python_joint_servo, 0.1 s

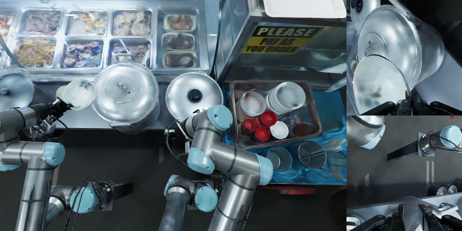R joints 70 -121 97 -56 -63 -22, 270 -124 452, 0 49 -87, 0 87 49, 27. L joints 87 -119 113 -118 -109 -55, 412 329 436, 51 -34 -79, -56 56 -61, 4. Camera 112 -132 1242, 30 -1 -95, -1 -100 0
right.servo_j([1.227, -2.107, 1.698, -0.973, -1.094, -0.386])
right.gripper.move(0.027)
left.servo_j([1.526, -2.073, 1.979, -2.066, -1.898, -0.968])
left.gripper.move(0.004)

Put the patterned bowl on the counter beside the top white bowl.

left.servo_j([1.780, -2.077, 1.998, -2.131, -1.881, -0.986])
left.gripper.move(0.000)
